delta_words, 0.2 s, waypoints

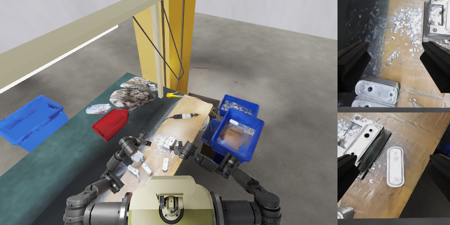R 66 1160 629, -1 78 62, 100 0 2, 78. L -195 1105 642, 20 85 48, 92 0 -39, 60. Camera 1274, -1 77 64, 100 1 0

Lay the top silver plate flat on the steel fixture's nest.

R right 4 down 60 away 33 tipaway 0 close 14 L right 1 down 2 near 2 tipaway 0 open 2
